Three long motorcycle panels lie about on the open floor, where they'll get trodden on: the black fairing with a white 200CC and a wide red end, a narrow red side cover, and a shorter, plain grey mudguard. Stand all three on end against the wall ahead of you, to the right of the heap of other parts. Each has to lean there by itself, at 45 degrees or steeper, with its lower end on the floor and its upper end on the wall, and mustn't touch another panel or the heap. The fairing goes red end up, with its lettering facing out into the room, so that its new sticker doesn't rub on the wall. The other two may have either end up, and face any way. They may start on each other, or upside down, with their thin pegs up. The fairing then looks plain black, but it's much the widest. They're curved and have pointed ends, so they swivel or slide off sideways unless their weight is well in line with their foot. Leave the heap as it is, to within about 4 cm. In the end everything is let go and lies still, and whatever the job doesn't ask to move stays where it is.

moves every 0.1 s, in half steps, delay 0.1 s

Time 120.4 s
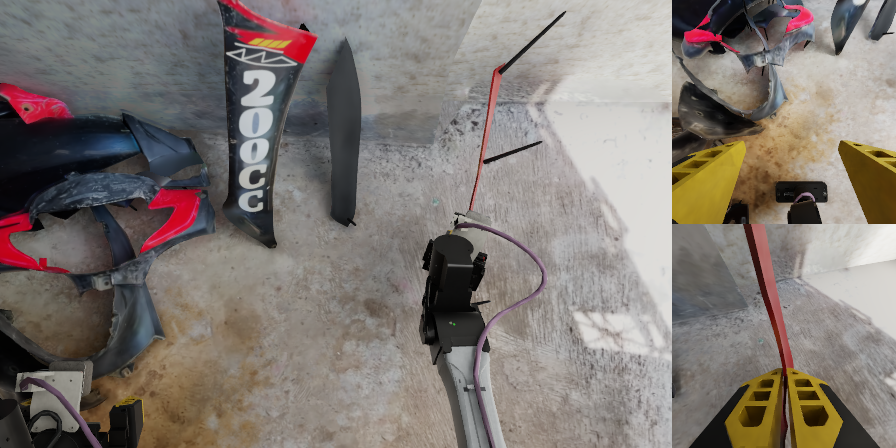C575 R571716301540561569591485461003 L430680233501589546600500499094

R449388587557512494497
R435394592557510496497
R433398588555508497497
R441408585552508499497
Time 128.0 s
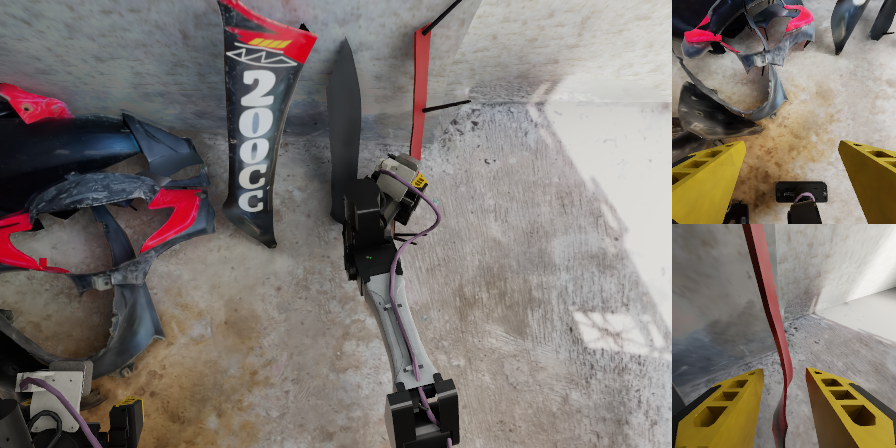C575 R550720334555533576583485446042 L430680233501589546600500499094

R498514498
R498512498
R500512498
R500512498
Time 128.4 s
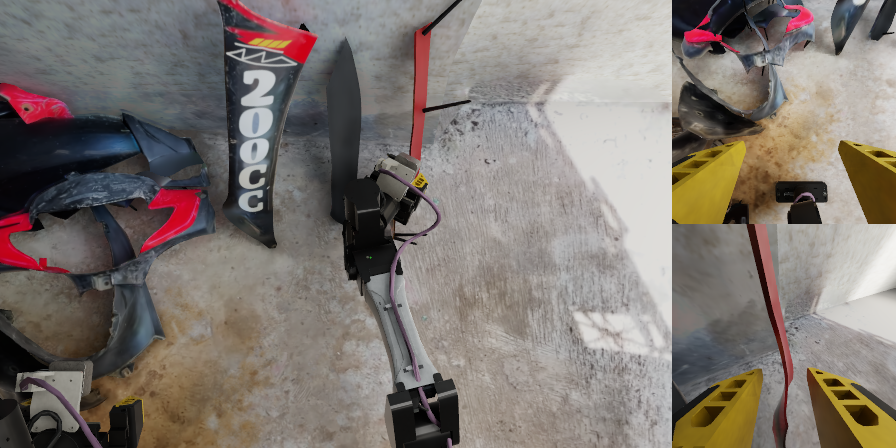C575 R550720334555533577583485447043 L430680233501589546600500499094

R493500491
R487486487
R486482483
R486470481
R490460477506504503500
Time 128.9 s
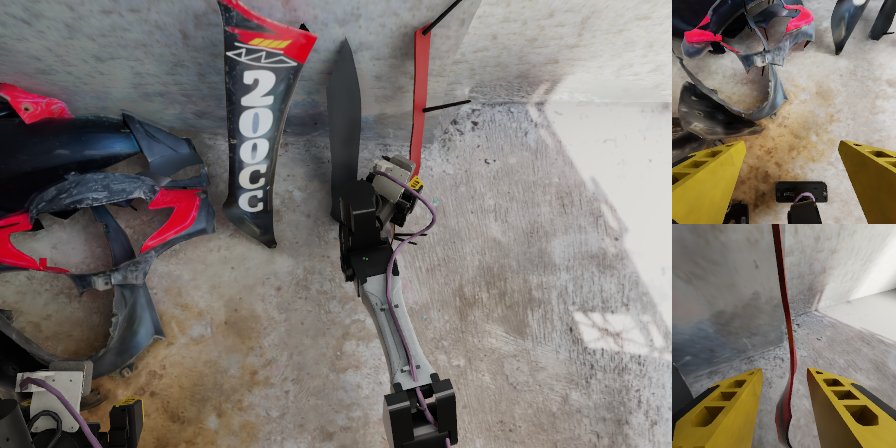C575 R547722333554536576584482449043 L430680233501589546600500499094

R494444475510504503500
R493424471512506503500
R489406469514506503500
R484394462516506504500
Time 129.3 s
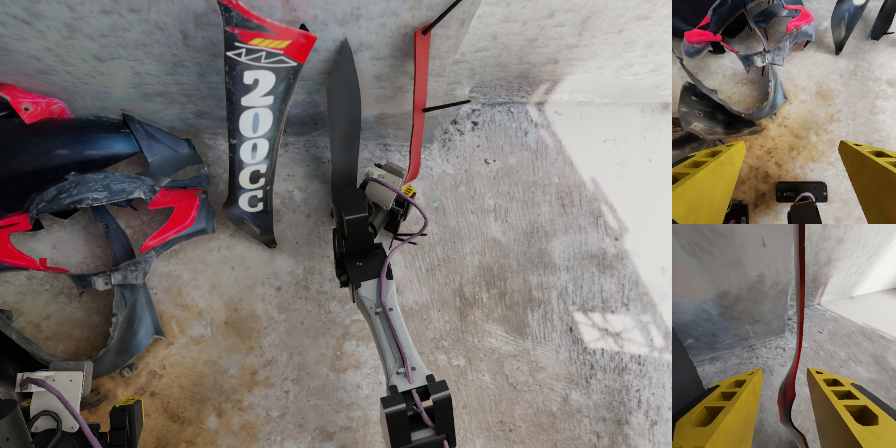C575 R544725330553538576585480451043 L430680233501589546600500499094

R480394456516508502500
R481400452514508501500
R483404450512508501500
R485410448510508503500
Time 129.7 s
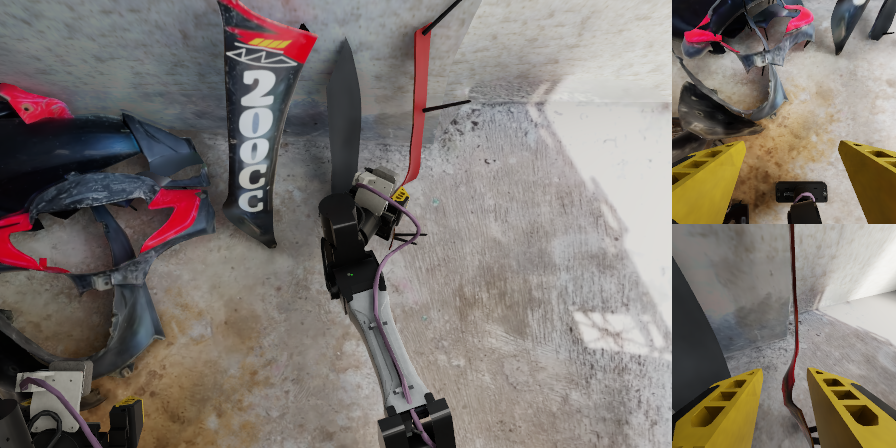C575 R539716325552537577585482451043 L430680233501589546600500499094

R487410446510510503500
R496422459510510503500
R507438471510510501500
R516452479508508501500
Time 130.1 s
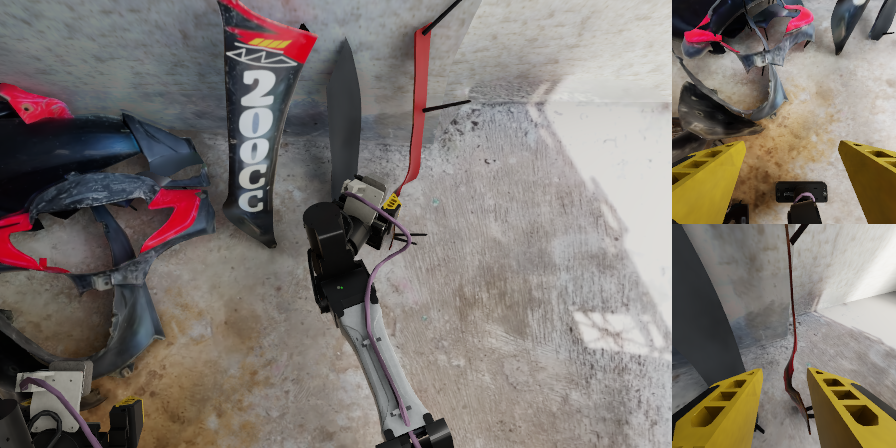C575 R534709320552536577585483451043 L430680233501589546600500499094

R520458484508508501500
R517454486510508501500
R517448488512508501500
R515450489510508503500
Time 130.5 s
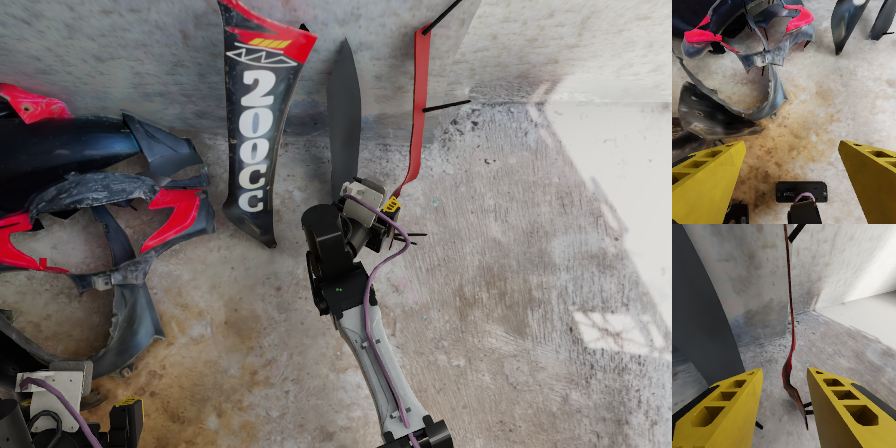C575 R535709318553536577585482450043 L430680233501589546600500499094

R513464493508506503500
R508484499
R504500502
R500504504
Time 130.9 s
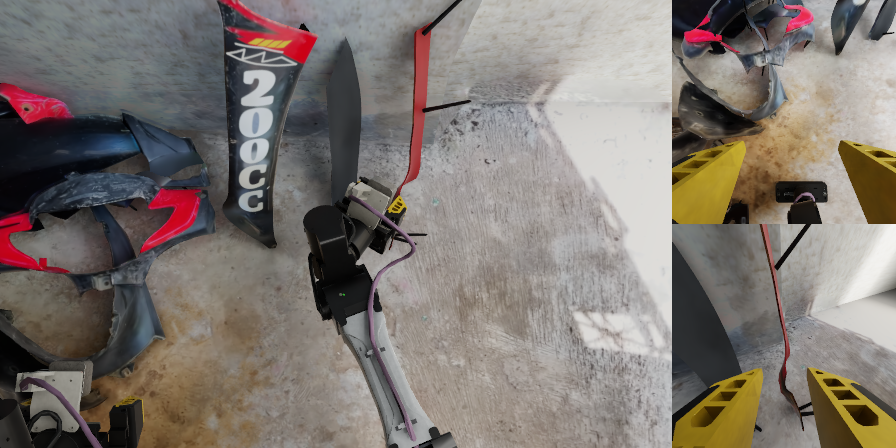C575 R536703317555533577583485447043 L430680233501589546600500499094

R500504504
R498504504
R498504504
R498504504
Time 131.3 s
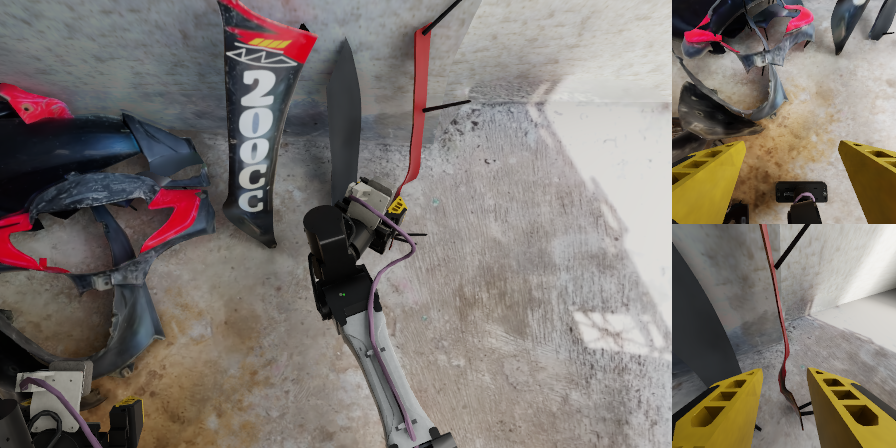C575 R536703317555533577583485447043 L430680233501589546600500499094

R498506504
R498508504
R498510502
R500512502
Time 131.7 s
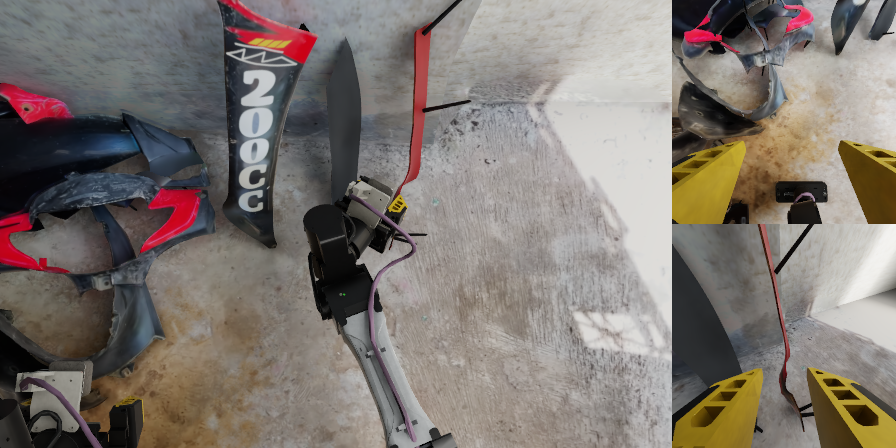C575 R536702317555533577583486447043 L430680233501589546600500499094

R500512502
R500512502
R498512502
R498512502
R498512502
R500508500
hold
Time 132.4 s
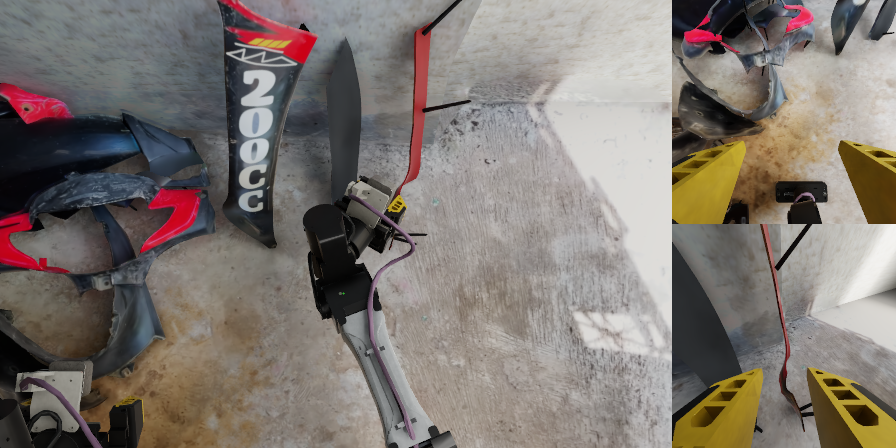C575 R536703317555533577583485447043 L430680233501589546600500499094

hold
hold
hold
hold
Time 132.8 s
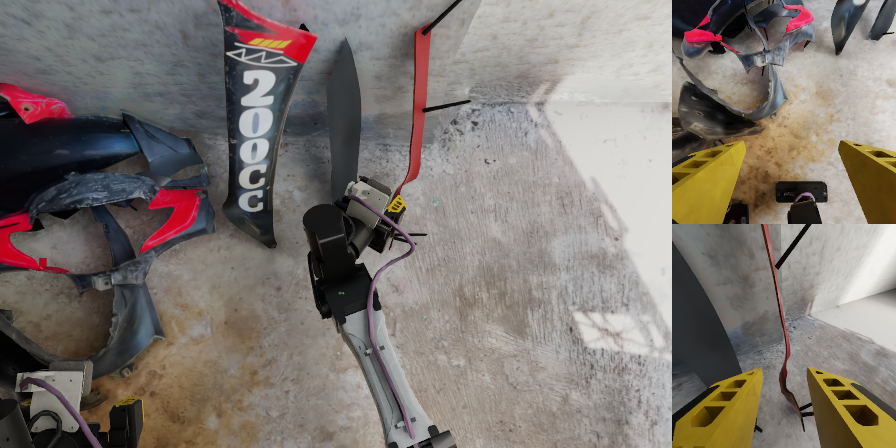C575 R536703317555533577583485447043 L430680233501589546600500499094

hold
hold
hold
hold
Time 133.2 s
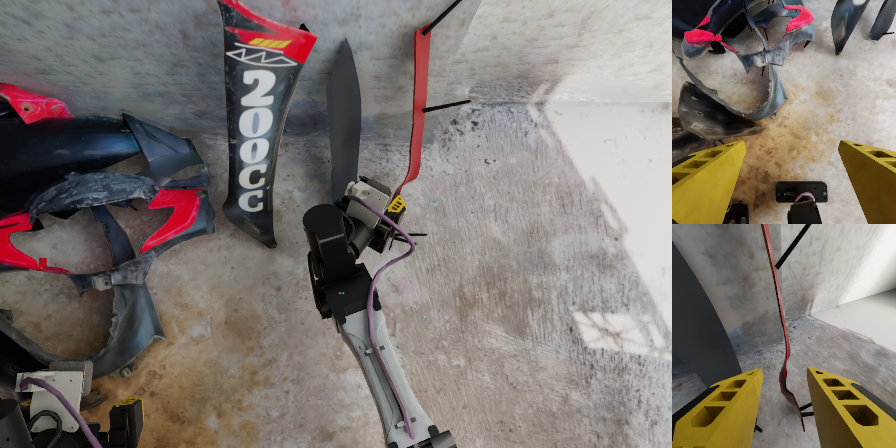C575 R536703317555533577583485447043 L430680233501589546600500499094

done
